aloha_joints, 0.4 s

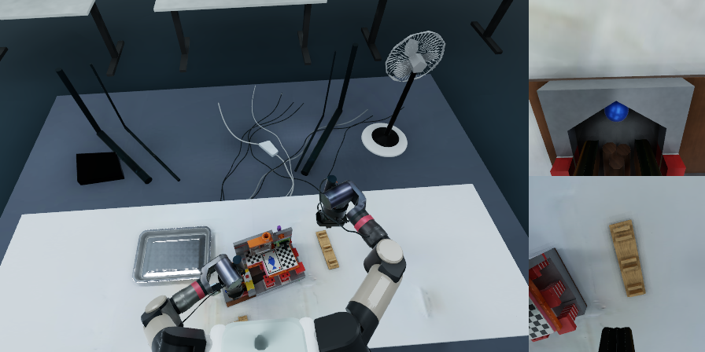R joints -84 -65 53 -70 -84 90 -60, 463 -307 237, -1 0 -100, -8 -100 0, 0. L joints -47 35 -46 -99 39 87 -73, 297 107 25, 1 -4 -100, 97 26 0, 28. Camera -96 -14 1426, 57 -3 -82, -8 -100 -2
[-0.819, 0.615, -0.806, -1.736, 0.689, 1.522, -1.282, 0.58, -1.470, -1.134, 0.921, -1.217, -1.459, 1.577, -1.049, 0.00]

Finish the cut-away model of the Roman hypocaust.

[-0.828, 0.632, -0.789, -1.788, 0.710, 1.567, -1.299, 0.57, -1.470, -1.134, 0.921, -1.217, -1.459, 1.577, -1.049, 1.00]
